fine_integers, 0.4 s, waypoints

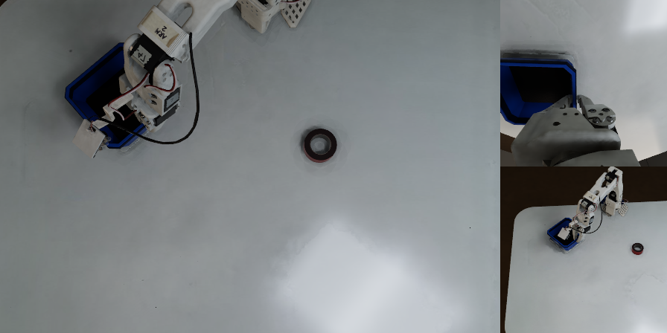R 176 -171 49, 19 -22 -96, 77 64 1, 6. Camera 350 -40 688, -18 -1 -98, 7 100 -3
17610,-17103,4937,12173,25997,-1702,625

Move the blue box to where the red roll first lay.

17520,-17262,4153,12044,25905,-1781,2166
